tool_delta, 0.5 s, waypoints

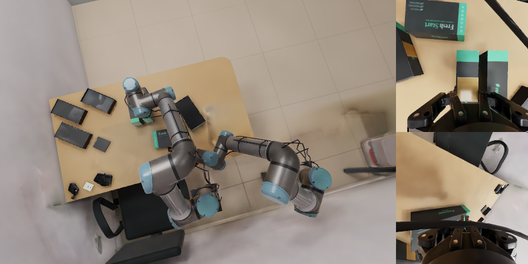R -156 1346 142, -76 61 22, -63 -61 -47, 7. L -321 1351 420, -1 100 0, -97 -1 -25, 49. Camera 1441, 0 98 18, 100 0 0

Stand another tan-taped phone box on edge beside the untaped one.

R501500500500500500499 L500500501500500500515
